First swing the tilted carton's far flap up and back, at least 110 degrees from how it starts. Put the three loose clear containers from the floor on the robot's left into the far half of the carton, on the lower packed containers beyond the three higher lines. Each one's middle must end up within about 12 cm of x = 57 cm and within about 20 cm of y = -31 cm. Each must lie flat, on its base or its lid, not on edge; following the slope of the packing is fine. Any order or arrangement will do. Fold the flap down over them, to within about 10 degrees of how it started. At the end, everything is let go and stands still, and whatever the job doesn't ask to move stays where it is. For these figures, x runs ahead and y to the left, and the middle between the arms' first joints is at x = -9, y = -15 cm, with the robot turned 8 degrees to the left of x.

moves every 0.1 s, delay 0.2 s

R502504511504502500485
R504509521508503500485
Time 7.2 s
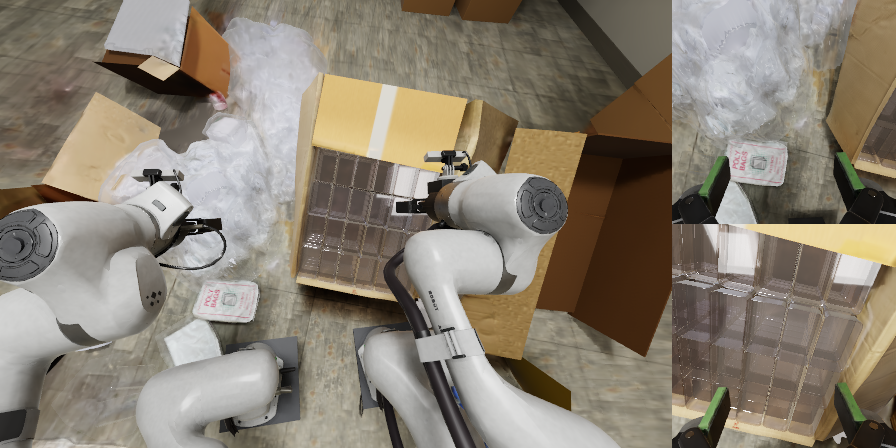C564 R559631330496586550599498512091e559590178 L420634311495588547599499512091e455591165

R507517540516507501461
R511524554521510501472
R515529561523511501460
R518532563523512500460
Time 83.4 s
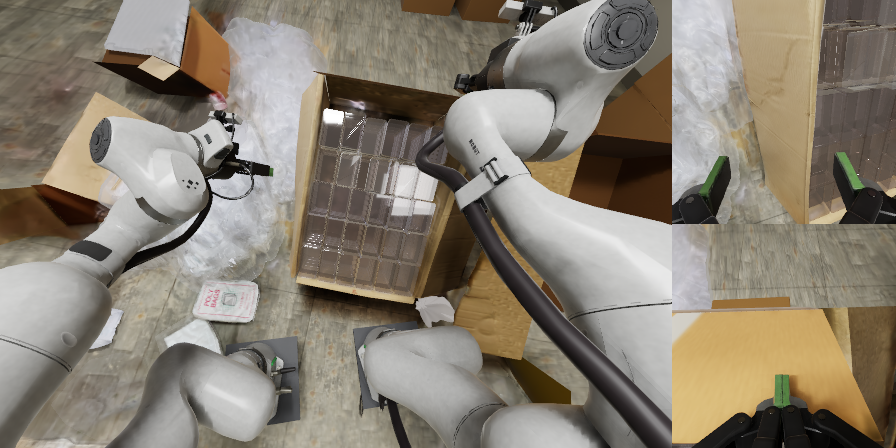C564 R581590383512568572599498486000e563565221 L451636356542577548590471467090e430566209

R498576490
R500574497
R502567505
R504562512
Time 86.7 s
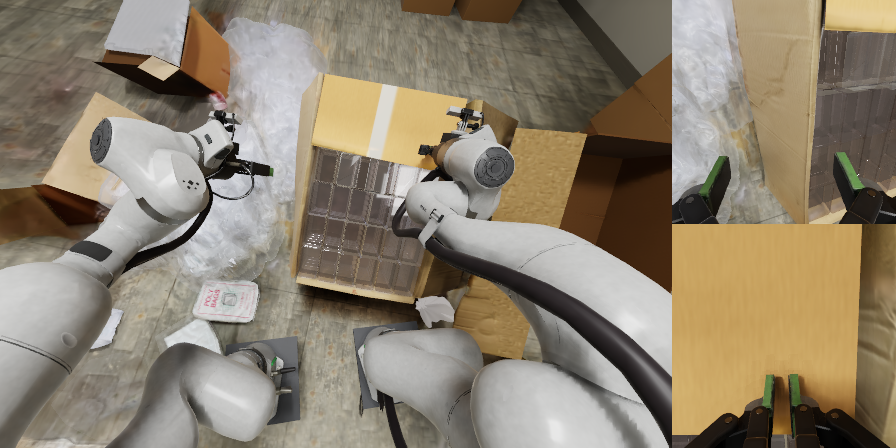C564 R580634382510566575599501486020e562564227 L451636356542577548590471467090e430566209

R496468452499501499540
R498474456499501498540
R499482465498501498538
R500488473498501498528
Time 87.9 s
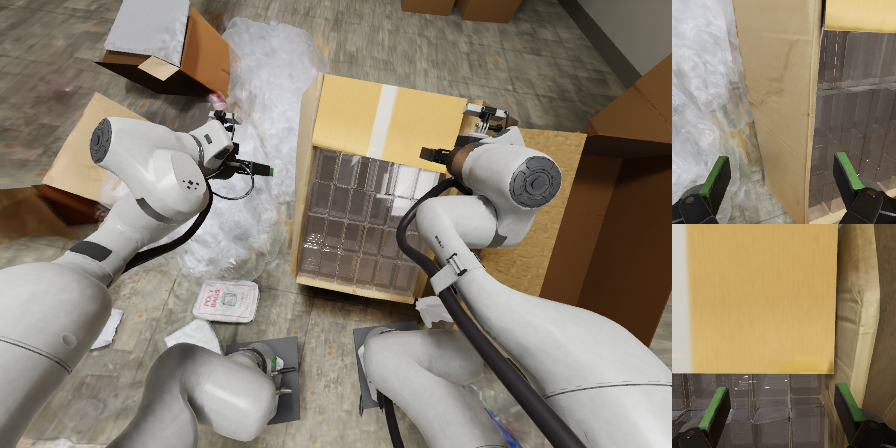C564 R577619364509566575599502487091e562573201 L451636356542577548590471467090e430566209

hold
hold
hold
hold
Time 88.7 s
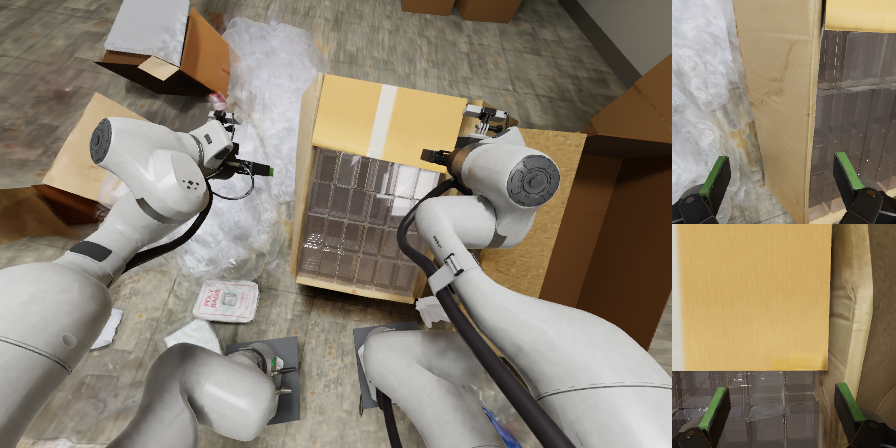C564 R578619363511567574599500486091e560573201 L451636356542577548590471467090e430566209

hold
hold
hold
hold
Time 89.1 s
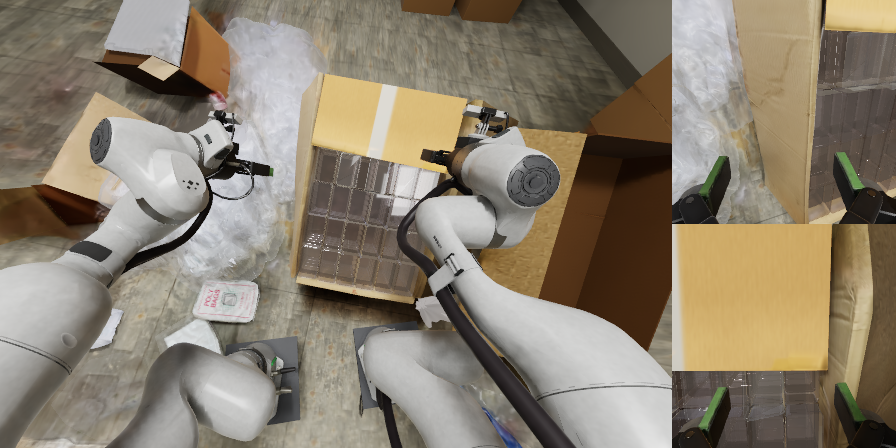C564 R578619363511567574599500486091e560573201 L451636356542577548590471467090e430566209

hold
hold
hold
hold
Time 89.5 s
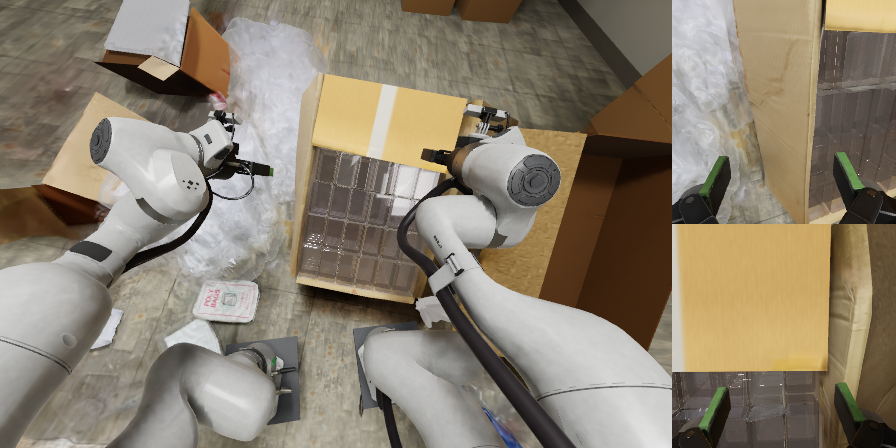C564 R578619363511567574599500485091e560573201 L451636356542577548590471467090e430566209

done
